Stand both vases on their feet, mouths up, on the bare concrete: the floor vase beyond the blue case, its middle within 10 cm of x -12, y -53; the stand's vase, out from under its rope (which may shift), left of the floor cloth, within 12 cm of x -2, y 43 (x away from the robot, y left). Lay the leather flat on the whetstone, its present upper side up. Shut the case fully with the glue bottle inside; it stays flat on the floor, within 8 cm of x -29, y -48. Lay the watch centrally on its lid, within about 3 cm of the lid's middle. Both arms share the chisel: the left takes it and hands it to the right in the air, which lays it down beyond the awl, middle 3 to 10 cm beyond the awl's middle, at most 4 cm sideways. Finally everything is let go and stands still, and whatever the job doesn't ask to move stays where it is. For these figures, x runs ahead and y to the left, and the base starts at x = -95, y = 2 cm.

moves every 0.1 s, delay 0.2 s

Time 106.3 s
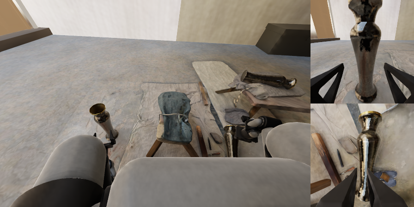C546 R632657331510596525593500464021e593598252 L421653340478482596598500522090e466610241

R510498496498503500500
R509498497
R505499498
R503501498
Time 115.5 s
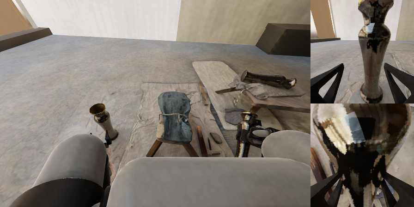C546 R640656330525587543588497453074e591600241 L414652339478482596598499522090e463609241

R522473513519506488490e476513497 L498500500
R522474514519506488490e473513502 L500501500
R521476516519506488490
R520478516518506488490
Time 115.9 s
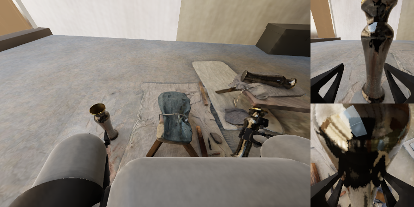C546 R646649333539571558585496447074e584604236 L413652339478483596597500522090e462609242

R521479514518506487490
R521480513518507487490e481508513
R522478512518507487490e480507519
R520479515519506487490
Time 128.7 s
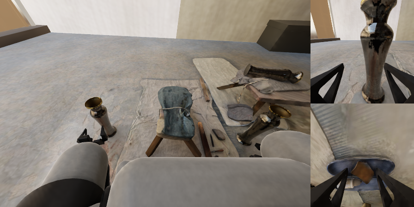C545 R648682296498600501595502470062e601595243 L411640338477482596597500523090e463610229

R500501499500500500495
R501501499500500500495
R501501499500500500495
R501501499500501500495
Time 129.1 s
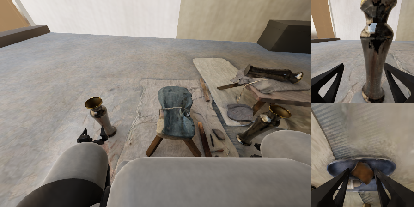C545 R648682296498600501595502470056e601595243 L411640338477482596597500523090e463610229

R501501499500501500495
R501490499500500500508
R500480498
R499473500501499500500
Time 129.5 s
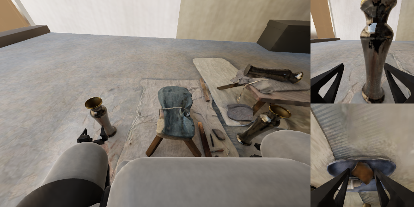C545 R648681296498600501596502471055e602594242 L411640338477482596597500523090e463610229

R495474502502497501500
R486483508504490502500
R482490513506486501500
R479495517508484501500
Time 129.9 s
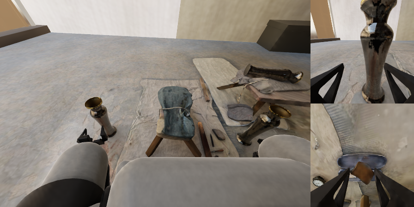C545 R648671299500600504597501476055e603593237 L411640338477482596597500523090e463610229

R480495517508484501500
R480495517508483501500
R480495518509483500500
R479497522508484500500
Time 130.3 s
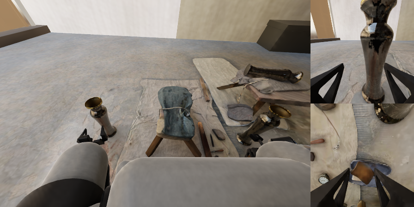C545 R640668307499599515600501499055e604592232 L411640338477482596597500523090e463610229

R478498525507485500500
R483499518504489501500
R488499522503493500500
R488501529503494500500
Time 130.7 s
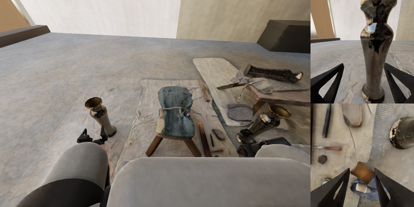C545 R631667316494596526598500522055e604591231 L411640338477482596597500523090e463610229

R485501535503493500500
R496498523502497499500
R497499522
R496503523
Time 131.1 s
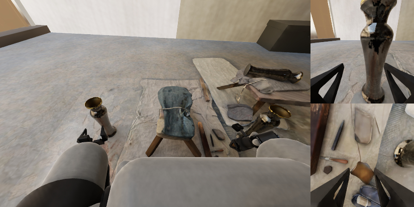C545 R625667326491595529596500529055e605591237 L411640338477482596597500523090e463610229

R492504524501500500500
R497501520
R499501514
R497502511
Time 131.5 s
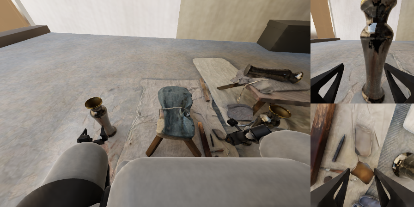C545 R623668335492595530595499530055e605591244 L411640338477482596597500523090e463610229

R498503509
R499503507
R500502506
R500502506
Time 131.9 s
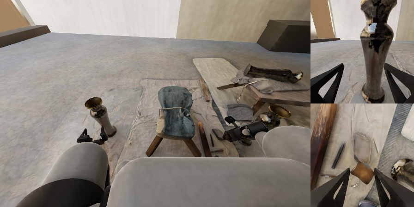C545 R622668340492595530595498530055e605591249 L411640338477482596597500523090e463610229

R499502506
R499503506
R500503503
R501502500
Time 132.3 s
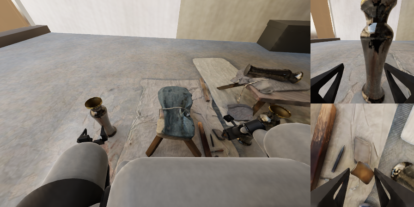C545 R621669343492595530595498530055e604591251 L411640338477482596597500523090e463610229

R501502499
R501502499
R501502499
R501502498
R501502498
R501502498
R501502499
R501501499
R501502499
R501502498
R501502499
R499507507499501500500
R497513514499503500500
R495508514
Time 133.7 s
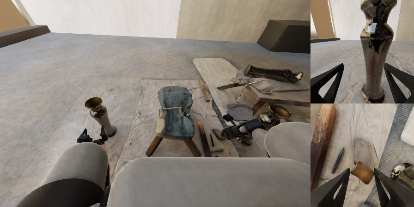C545 R621670344493595529596498529055e603591254 L411640338477482596597500523090e463610229

R496505514
R498508513501501500500
R497510512500502500500
R496507510
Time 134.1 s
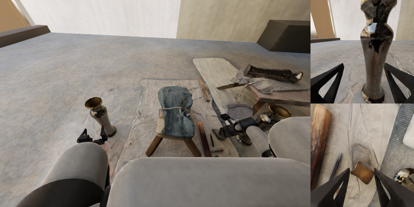C545 R620673348493595530596498527055e601592259 L411640338477482596597500523090e463610229

R498506507
R500506505501501500500
R498508502
R498509502
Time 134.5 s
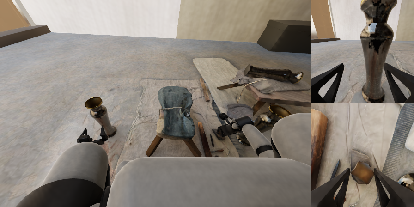C545 R619676351494595530597498525055e598592263 L411640338477482596597500523090e463610229

R500508502
R500507501
R499505501
R499503500
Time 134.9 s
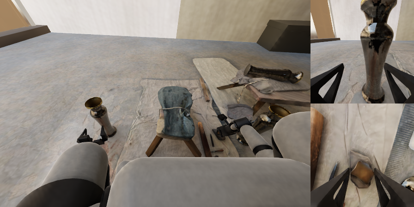C545 R619679352494595530597499524055e597593265 L411640338477482596597500523090e463610229

hold
hold
hold
R500501501500500500514
R500501501500500500511
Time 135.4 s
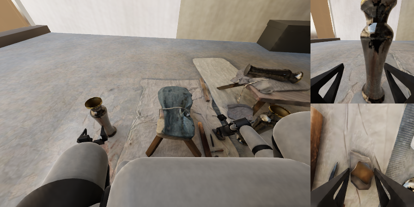C545 R619679352494595530597499524055e597593265 L411640338477482596597500523090e463610229

R500501500500500500505
hold
R500502499
hold
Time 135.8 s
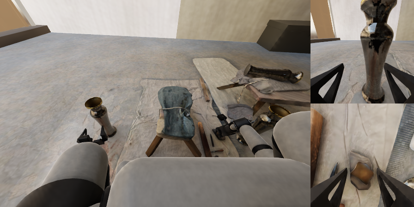C545 R619679352494595530597499524066e597593265 L411640338477482596597500523090e463610229

R501489496501500501500
R501477492503500501500
R508471484500497500500
R511476475497493499500
R510488474492489499500
R511498475489486498500
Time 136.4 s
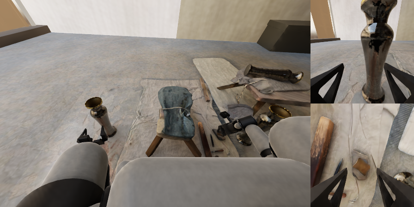C545 R620669351493594533596496529066e602591259 L411640338477482596597500523090e463610229

R511502476488484497500
R514499480489483496500
R515498482489484496500
R514498482490484496500
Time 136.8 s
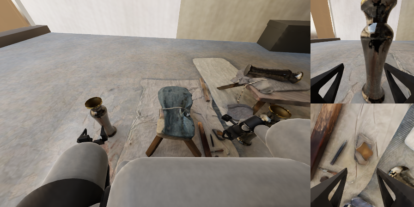C545 R622668341491598518588499548066e610583256 L411640338477482596597500523090e463610229

R514498481490484496500
R513499480489484496500
R514499480489484496500
R514499481489484496500
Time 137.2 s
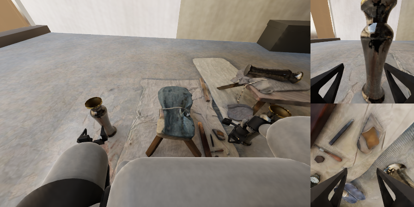C545 R627667334494600503573503568066e615574258 L411640338477482596597500523090e463610229

R514499481489484496500
R513498481489484497500
R513498480489485496500
R514498480488485496500
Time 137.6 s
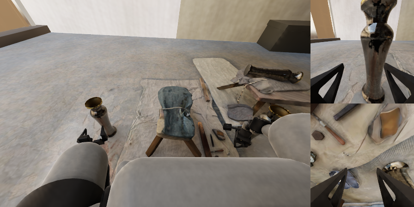C545 R631668327501599487555510583066e617569259 L411640338477482596597500523090e463610229

R513499480488484496500
R513499482490486496500
R509499487493492498500
R508499488493493498500
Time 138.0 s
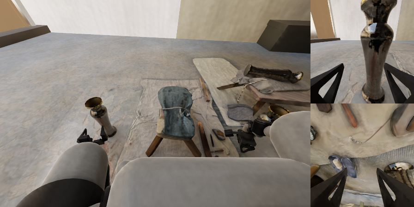C545 R635667320511596475535520591066e618565260 L411640338477482596597500523090e463610229

R508499488493492498500
R507499488494493498500
R508499489495494498500
R505499492496496498500
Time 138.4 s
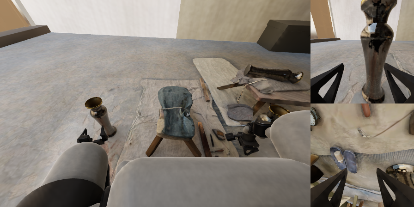C545 R637667316517594469524526593066e619564260 L411640338477482596597500523090e463610229

R504500492495496499500
R504500491495495499500
R505499491495495498500
R505499492496497498500
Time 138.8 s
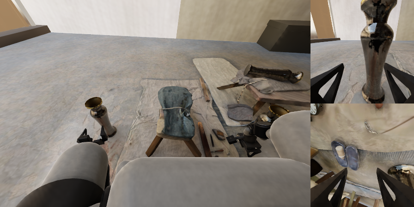C545 R639667314521592467518530594066e619563260 L411640338477482596597500523090e463610229

R502499496
R501499498
R501500497
R501500497
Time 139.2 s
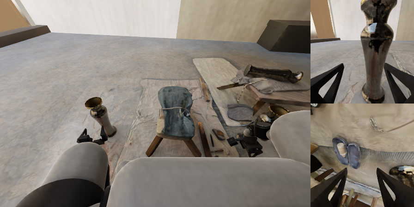C545 R640667312524591465515532594066e619562260 L411640338477482596597500523090e463610229

R501500497
R501500497
R501500497
R501500498
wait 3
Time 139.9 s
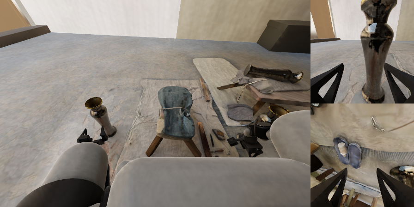C545 R640667311524590464515533593066e619563260 L411640338477482596597500523090e463610229

R502509496500501500495
R504517492500501500495
R505522490500501500492
R501525491501500501492
R500516497502500501492
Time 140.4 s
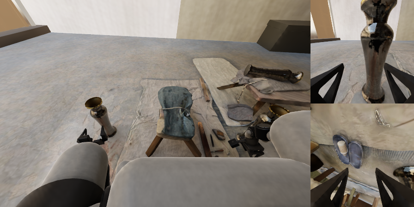C545 R642669309525589462516535592060e619564260 L411640338477482596597500523090e463610229

R501513498502501501492
R503514499502501500492
R502512499502500500492
R498513498501500501492
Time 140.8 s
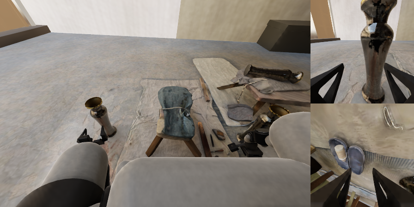C545 R643675306524589462516535592046e617568259 L411640338477482596597500523090e463610229

R500512499502500501492
R501511499502500501492
R500508500502500500492
R500508501502501500492
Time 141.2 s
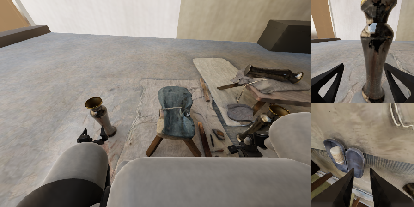C545 R644679305524589462516535592033e616570259 L411640338477482596597500523090e463610229

R500509501502501500492
R502510499501501500493
R501510499
R499507501
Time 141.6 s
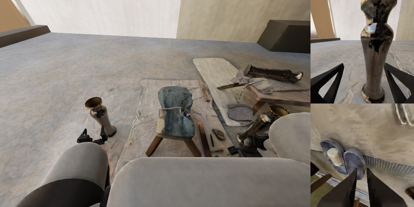C545 R645681303524589462516535592019e615572259 L411640338477482596597500523090e463610229

R499504504
R499503504
R499503503
R499503503
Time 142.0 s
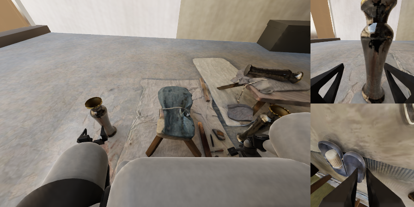C545 R645682303524589462516535592018e615573259 L411640338477482596597500523090e463610229

R500503503
R500503503
R500503503
R499503503
R500503503
R499502501
R499502501
R500502501
R499503502
R499502502
R499502502
R500502502
R500502501
R499502502
R500502502
R500502501501500500495
R499502502501500500495
R499502501501500500493
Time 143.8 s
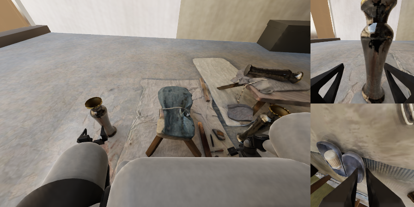C545 R645682303524589462516535592017e615573259 L411640338477482596597500523090e463610229

R500502501501500500494
R500502501501500500495
R499502501501500500495
R499502501
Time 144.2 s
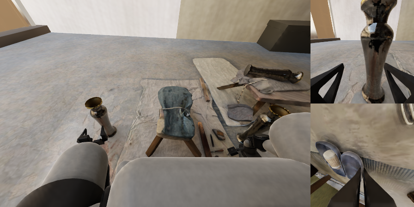C545 R645682303524589462516535592004e615573259 L411640338477482596597500523090e463610229

R499503501
R499503502
R500501503506501499506
R501499506510501497500
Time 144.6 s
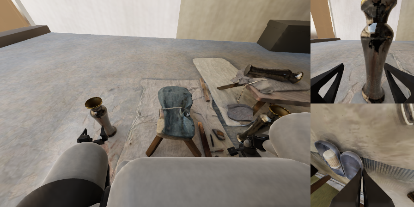C545 R645682303524589462516535592003e615573259 L411640338477482596597500523090e463610229

R503497506514502495500
R505495506517503494500
R506495504517503494500
R506495504517502494500
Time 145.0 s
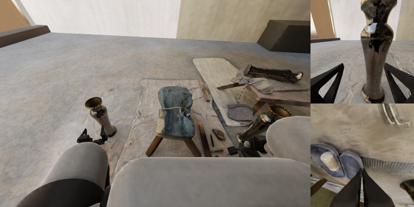C545 R645681307528593477518519597003e617570256 L411640338477482596597500523090e463610229

R505494505517502493500
R505493504517503493500
R505494504517503494500
R505494504517502493500
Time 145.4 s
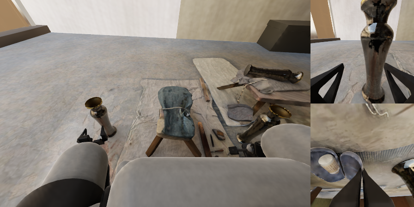C545 R647679309536593500521492598003e620566251 L411640338477482596597500523090e463610229

R504495502517503493500
R503495501516503493500
R502495502516503493500
R502495502517503493500
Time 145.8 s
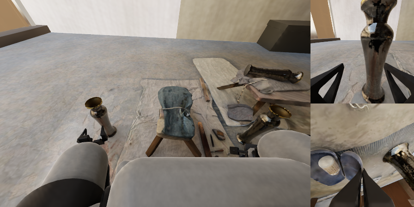C545 R648676311544587521521466592003e621565248 L411640338477482596597500523090e463610229

R502496502517503493500
R501498500516503493500
R500499499516503493500
R502499498517504492500
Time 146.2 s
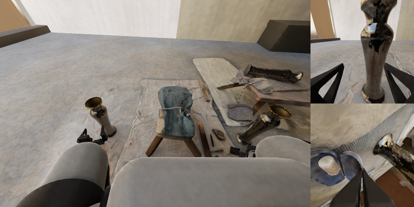C545 R649673314553574541518443580003e619569244 L411640338477482596597500523090e463610229

R503499497516504492500
R501500497515503493500
R501500498513503494500e479531477
R500501498510502495500e478529478
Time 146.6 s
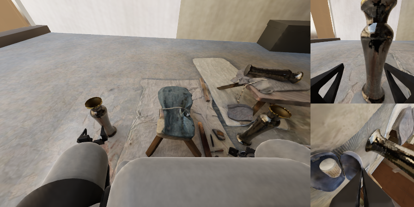C545 R650671314561557554514424564003e615578239 L411640338477482596597500523090e463610229

R498505495504502499500
R497507494
R500503497
R500502498
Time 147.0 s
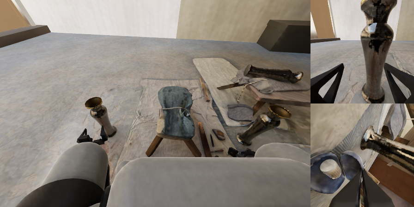C545 R650670315565547559511417554003e609586233 L411640338477482596597500523090e463610229

R500502498
R500502498
R501502498
R501502498
R500502499
R500502499
R500502498
R500502498
R500502498
R499504496500500500514
R498506494500500500506
R497504492
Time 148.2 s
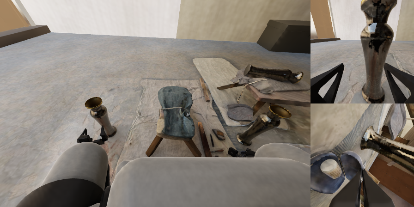C545 R650671314565547559511417554007e609586232 L411640338477482596597500523090e463610229

R496501492e489510483
R496503492e487512480
R493507490
R492504492
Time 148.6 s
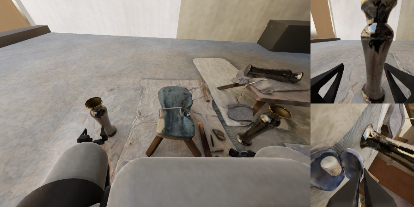C545 R650670313566545560509416554007e607587229 L411640338477482596597500523090e463610229

R494504493
R497504495e491507491
R499504496e491508492
R497505496
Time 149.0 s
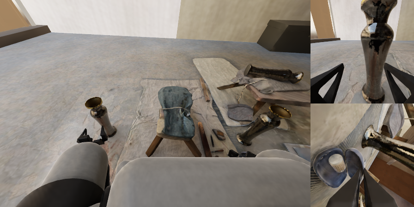C545 R648670311566546560510416553007e605589226 L411640338477482596597500523090e463610229

R497505498
R497505498
R497505499
R497505498
R497504499
R497505499
R497505498
R497504499
R497505499
R498505498
R499504501495502502525
R500504503491504503525
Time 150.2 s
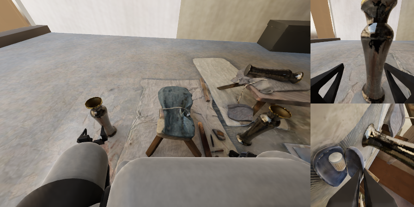C545 R649670310566546560510416553007e604590224 L411640338477482596597500523090e463610229

R501503505487504503513
R504499509487504502500
R503501506486504501500
R501503503486504502500
